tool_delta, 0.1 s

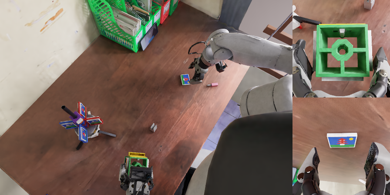R 226 859 450, -26 97 -3, 11 0 -99, 81. L -37 784 22, -10 53 84, 97 25 -5, 102. Camera 903, 0 93 36, 100 0 0

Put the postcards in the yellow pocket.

R500500512500500499501 L500500500500500500460
